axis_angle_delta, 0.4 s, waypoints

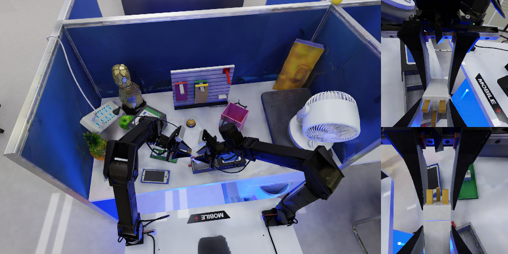R 257 19 137, 11 84 -53, 92 -28 -26, 26. L 271 54 148, -36 -87 -32, -92 28 27, 26. Camera -131 96 939, 56 -7 -83, -12 -99 0

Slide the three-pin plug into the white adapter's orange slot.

right position: 0.1 0.0 0.0; rotation: -0.13 -0.72 -0.69 0.4; gripper: 0.0
left position: 0.1 0.0 0.0; rotation: -0.28 -0.95 0.13 0.2; gripper: 3.8
